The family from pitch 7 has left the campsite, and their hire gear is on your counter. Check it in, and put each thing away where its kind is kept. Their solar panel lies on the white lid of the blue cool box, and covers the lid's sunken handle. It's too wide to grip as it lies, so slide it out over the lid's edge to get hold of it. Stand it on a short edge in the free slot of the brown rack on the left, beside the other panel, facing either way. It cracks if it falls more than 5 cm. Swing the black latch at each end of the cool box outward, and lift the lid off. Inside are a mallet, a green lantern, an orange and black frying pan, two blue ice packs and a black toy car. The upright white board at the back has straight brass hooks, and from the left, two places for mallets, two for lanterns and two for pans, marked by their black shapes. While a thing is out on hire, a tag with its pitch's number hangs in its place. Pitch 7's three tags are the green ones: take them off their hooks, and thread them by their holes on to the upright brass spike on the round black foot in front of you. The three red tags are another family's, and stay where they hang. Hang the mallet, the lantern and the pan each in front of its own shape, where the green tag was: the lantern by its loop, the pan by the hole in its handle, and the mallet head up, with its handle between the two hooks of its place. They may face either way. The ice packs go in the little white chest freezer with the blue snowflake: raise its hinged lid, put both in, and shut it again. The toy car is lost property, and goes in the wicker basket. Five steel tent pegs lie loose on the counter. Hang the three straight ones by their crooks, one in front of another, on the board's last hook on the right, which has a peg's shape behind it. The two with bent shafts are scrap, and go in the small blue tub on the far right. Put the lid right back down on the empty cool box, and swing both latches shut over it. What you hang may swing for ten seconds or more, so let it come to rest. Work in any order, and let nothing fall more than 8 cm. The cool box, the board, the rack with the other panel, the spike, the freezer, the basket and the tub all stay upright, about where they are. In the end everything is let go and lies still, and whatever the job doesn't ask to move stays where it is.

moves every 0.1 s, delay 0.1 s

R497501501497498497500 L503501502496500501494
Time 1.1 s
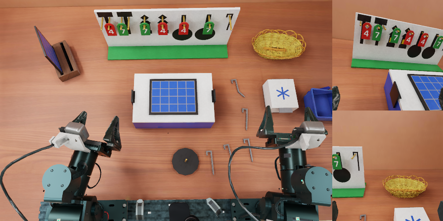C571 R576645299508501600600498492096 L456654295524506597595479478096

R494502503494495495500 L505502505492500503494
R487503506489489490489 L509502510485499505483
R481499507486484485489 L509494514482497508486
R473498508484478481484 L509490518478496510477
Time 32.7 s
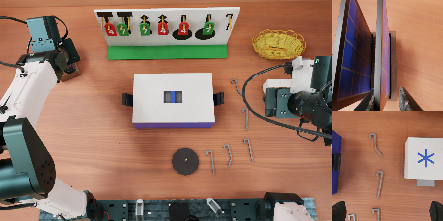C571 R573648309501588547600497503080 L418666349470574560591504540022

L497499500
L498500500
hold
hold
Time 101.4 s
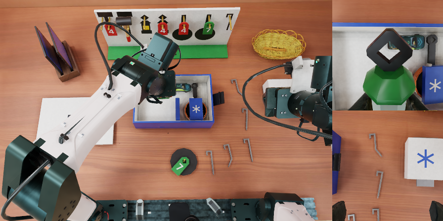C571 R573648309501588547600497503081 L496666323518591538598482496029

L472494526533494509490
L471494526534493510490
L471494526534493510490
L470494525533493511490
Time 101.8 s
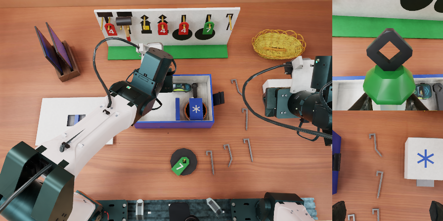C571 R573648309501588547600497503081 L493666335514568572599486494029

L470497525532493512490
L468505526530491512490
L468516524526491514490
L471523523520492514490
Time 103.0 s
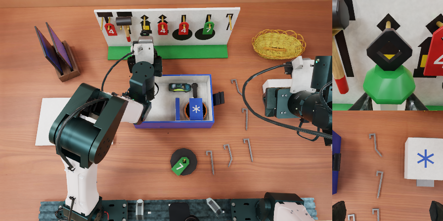C571 R573648309501588547600497503081 L482671362499512599600502501029

L498494502
L498494502
L498494502
L498493502
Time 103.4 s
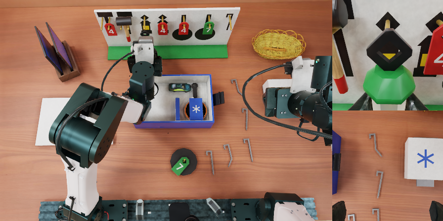C571 R573648309501588547600497503081 L482672362499512599600502500029

L499493501
L500493501
L500493500
L500493500
L500493500
L500494500
L500494503
L499495506502499500490
L499496508
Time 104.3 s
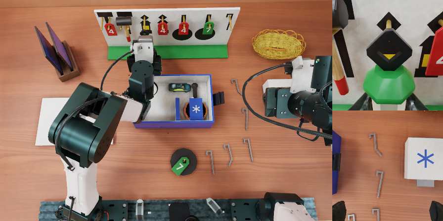C571 R573648309501588547600497503081 L482671363499512599600503500029

L499500507
L499505504
L500508502
L500510501
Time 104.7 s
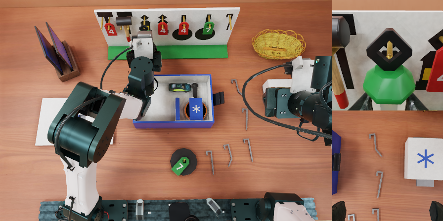C571 R573648309501588547600497503081 L482668365499509600600502501029

L500510501
L500510501
L500510501
L500510501
L500509500
L499508499
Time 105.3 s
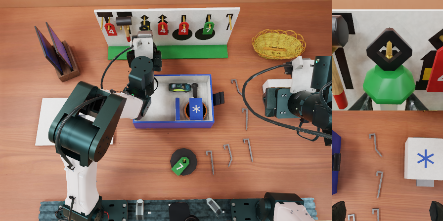C571 R573648309501588547600497503081 L482669365499510600600502501029

L499505499
L499503499
L500502499
hold
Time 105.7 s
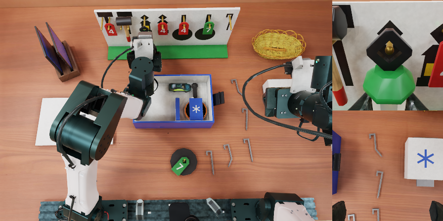C571 R573648309501588547600497503081 L482671365499511599600503501029

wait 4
L500501502500499499490
L500502505
L500501506
L501498506
L500496505
L500496503
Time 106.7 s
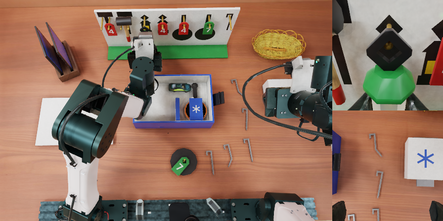C571 R573648309501588547600497503081 L482672366498511599600503501029

L500497503
L500497503
L500497503
L500497502
L499499501
hold
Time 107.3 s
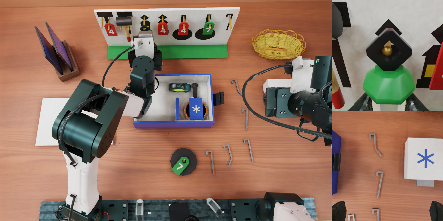C571 R573648309501588547600497503081 L482671367498510599600502501029

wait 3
L500499504501500499490
L500500507
L500501507501499500490
L500504506
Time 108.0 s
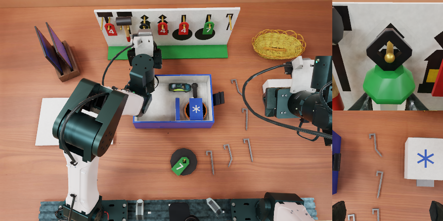C571 R573648309501588547600497503081 L481671368498509600600502502029

L500504506
L500504507501499500490
L499503505
L500503502
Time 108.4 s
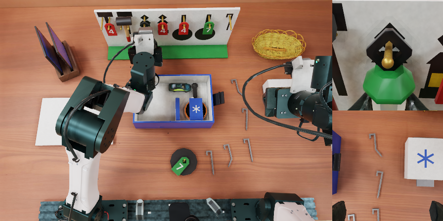C571 R573648309501588547600497503081 L482672370497509600600501503029

hold
hold
hold
hold
L499499500501500500517
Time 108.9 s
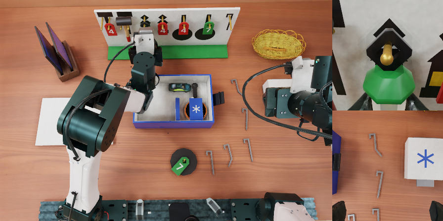C571 R573648309501588547600497503081 L482672371497509600600501503029

L499500500500500500517
L499500500500500500514
L499502500
L499502500
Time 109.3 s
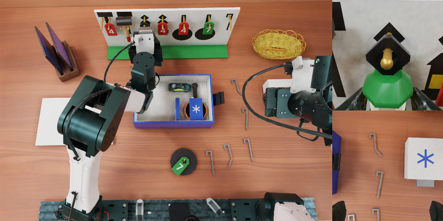C571 R573648309501588547600497503081 L482671371497508600600501503044

L499502500
hold
hold
L501502499
L501502499
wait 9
R502503499501502503500 L502500492
R503505499501505505500 L503499484
R507512498503511511494 L502497475
R508515497505516516494 L502488470
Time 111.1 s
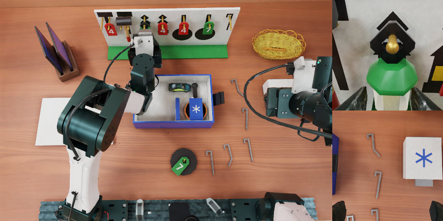C571 R575649309501588548600499500079 L481675369497511599600502503044

R508520494505522522491 L501470465
R507521494506524525494 L499456462504499498500
R507523495506526528491 L483457457497498498500
R507523495507526529494 L468465454490497499500
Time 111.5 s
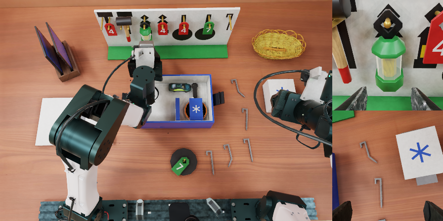C571 R581655308498584554596516478068 L482672357498515599600504501044

R507523495507526530491 L452472452484496498500
R506523494507526530494 L443475453481496498500
R506522495507526530492 L441477454480497497495
R506523495507526530494 L446478455480499496495
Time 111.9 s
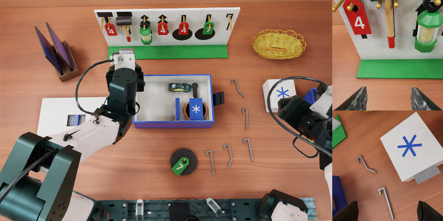C571 R587663307494578562579542455056 L465667340491542590599510505043

R507523495507526531491 L449482455480500496495
R507523494507526531494 L451483457480501497500
R507523494507526531492 L453476463481502498500
R507523495507526531494 L454472466482503499500
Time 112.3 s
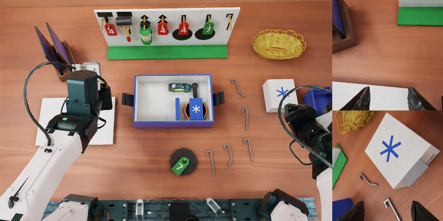C571 R593671306494571570550563441045 L444668319487572568599510509038

R506522495507524530492 L457478470482505500495
R505523494505523529495 L459486472482506500495
R502521494503518525500 L469506482482507499500
R501516495502514521500 L478525490481508498500
